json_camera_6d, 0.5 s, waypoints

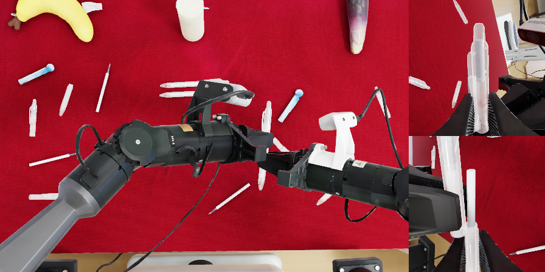R 104 38 643, -79 -17 60, 61 -9 78, 10. L 93 4 627, 85 -5 52, 52 19 -83, 10. Camera 853, -1 -5 -100
{"right": {"position": [0.104, 0.038, 0.643], "rotation": [0.078, -0.982, -0.171, 0.614, -0.088, 0.784], "gripper": 0.010}, "left": {"position": [0.093, 0.004, 0.627], "rotation": [0.058, -0.980, -0.190, 0.519, 0.193, -0.833], "gripper": 0.010}}

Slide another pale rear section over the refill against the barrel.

{"right": {"position": [0.104, 0.040, 0.643], "rotation": [0.069, -0.983, -0.171, 0.608, -0.094, 0.788], "gripper": 0.000}, "left": {"position": [0.091, 0.008, 0.627], "rotation": [0.082, -0.982, -0.172, 0.521, 0.189, -0.832], "gripper": 0.000}}
